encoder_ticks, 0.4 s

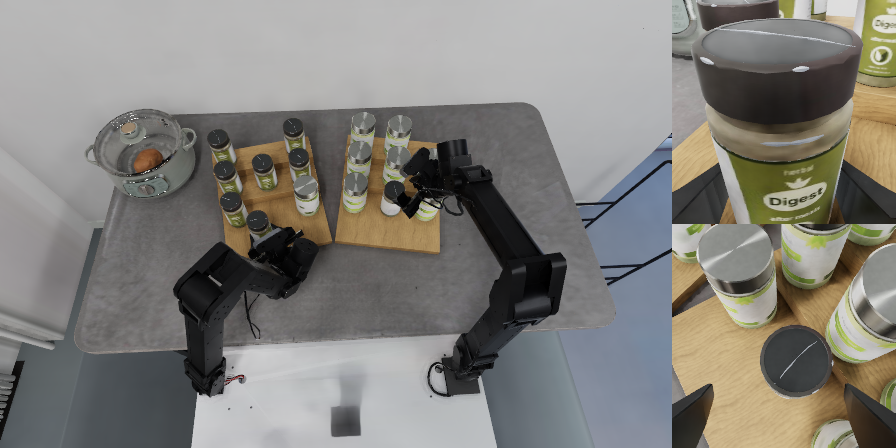R joints 6 95 79 -41 -25 -36, 410 -188 160, 41 46 -79, 75 -67 0, 77. L joints -41 111 40 32 -69 -38, 367 190 50, 81 53 -27, 54 -84 -2, 57. Camera -97 15 976, 46 -3 -89, -6 -100 0
2121,3131,2950,1578,1768,1642,77,1579,3313,2499,2413,1259,1615,57

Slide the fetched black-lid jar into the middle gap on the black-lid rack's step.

2122,3132,2954,1578,1774,1649,76,1652,3333,2415,2749,1505,1877,15
